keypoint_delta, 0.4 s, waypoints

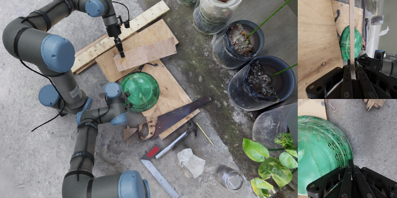R -167 1160 194, 0 100 1, -85 0 -52, 0. L -155 1063 443, 27 57 -77, 22 -82 -53, 11. Camera 1202, 0 99 17, 100 0 0

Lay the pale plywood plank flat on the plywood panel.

R523501514501500501501500501 L467538518539519532539500520
